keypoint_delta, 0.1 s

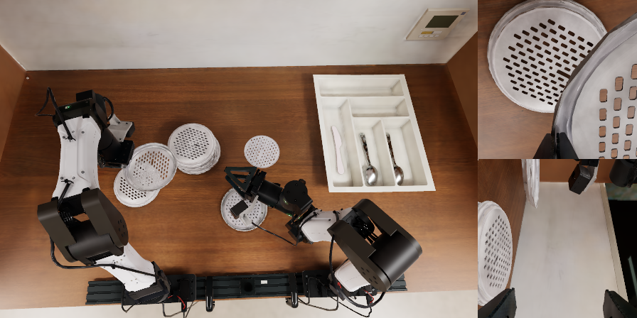R -10 750 245, -89 2 46, -1 -100 2, 49. L -307 784 282, 3 100 -8, 99 -4 -10, 3. Camera 931, 2 93 36, 100 -2 0

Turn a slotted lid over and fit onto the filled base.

R500500500500505500500496500 L538459507491502516500500517
